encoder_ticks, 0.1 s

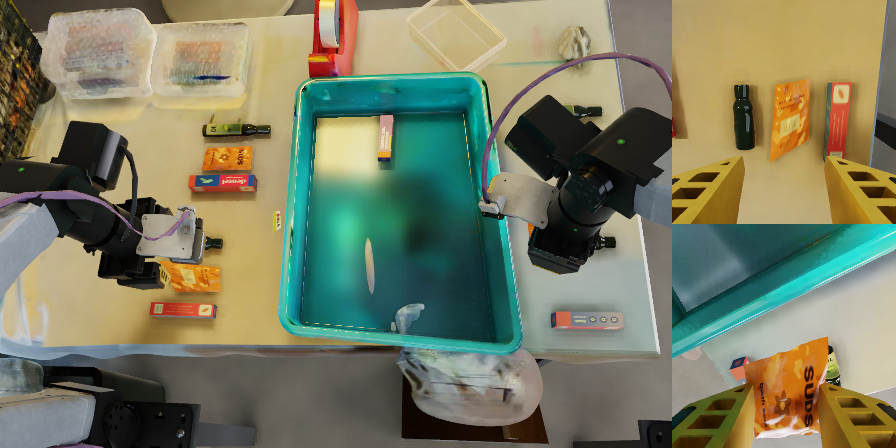R joints 41 101 82 -69 -1 -27, 245 -179 117, 1 4 -100, 93 -36 -1, 34. L joints -7 81 56 -63 13 83, 229 334 99, 0 -22 -97, -100 1 -1, 48. Camera -1 0 846, 34 12 -93, 4 -99 -12
2519,3200,2977,1268,2033,1739,34,1969,2972,2686,1332,2195,2995,48

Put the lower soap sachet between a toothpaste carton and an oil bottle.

2472,3117,2862,1331,1997,1563,31,1969,2971,2710,1293,2183,2995,50
